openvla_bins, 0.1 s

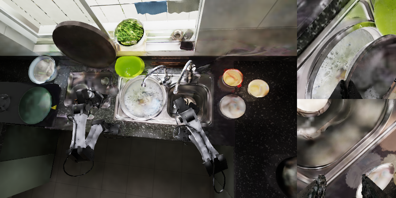R 289 62 1016, 52 -16 84, 41 -82 -40, 38. L -280 -19 1116, 55 -32 77, 41 -70 -59, 6. Camera 1155, -17 -21 -96

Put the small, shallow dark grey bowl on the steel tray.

140 127 129 144 141 146 104 111 119 129 126 123 105 0
